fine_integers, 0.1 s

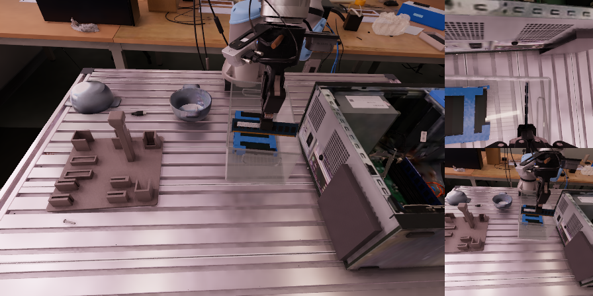R 394 -8 154, 26 -3 -97, 96 -11 26, 2. Camera 760 -126 466, -68 6 -73, 4 100 5
39433,-771,15409,21852,19572,2619,236

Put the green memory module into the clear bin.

39128,-759,10548,21853,19594,2625,8
